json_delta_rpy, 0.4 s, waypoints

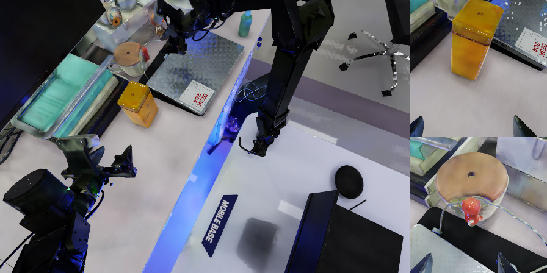R 417 -390 334, 70 43 -57, 50 -86 -4, 49. L 326 -29 364, 29 -81 -52, -88 -44 20, 71. Camera 70 -10 823, 16 -31 -94, -89 -46 0

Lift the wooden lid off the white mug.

{"right": {"position": {"x": 49.2, "y": 26.7, "z": -46.6}, "rotation": {"roll": -1.2, "pitch": 0.4, "yaw": 0.8}, "grip": 0.55}, "left": {"position": {"x": -44.0, "y": 44.8, "z": 4.3}, "rotation": {"roll": -4.6, "pitch": 17.1, "yaw": 19.7}, "grip": 0.80}}
